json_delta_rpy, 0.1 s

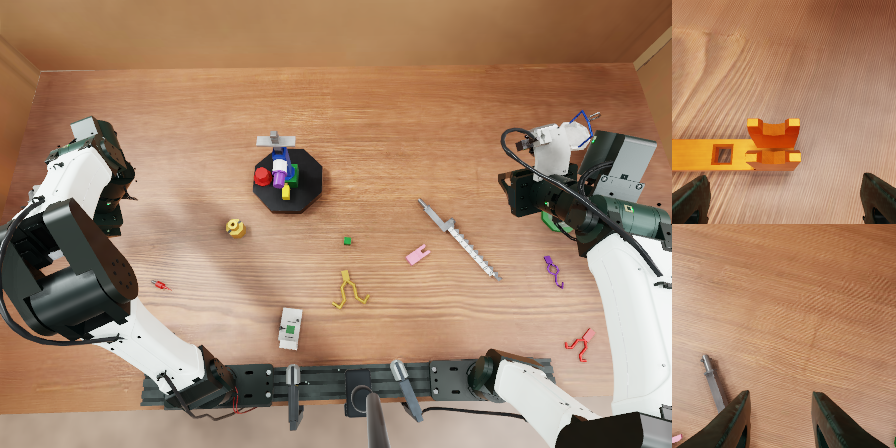R 342 -286 197, 64 16 -75, 24 -97 -1, 30. L 309 521 93, -23 67 -71, 94 35 3, 75. Camera 61 25 785, 32 0 -95, -2 -100 -1

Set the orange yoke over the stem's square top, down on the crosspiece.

{"left": {"position": {"x": -1.1, "y": 1.8, "z": -2.3}}}
